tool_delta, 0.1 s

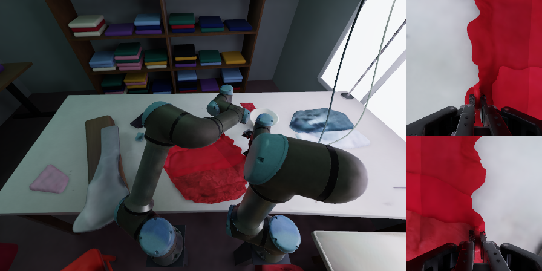R 285 845 557, 0 100 0, 85 0 53, 9. L 131 843 802, 0 100 1, -85 1 -52, 9. Camera 909, 0 76 65, 100 0 0

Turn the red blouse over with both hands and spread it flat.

R507502500500500495491 L494509499500500495491
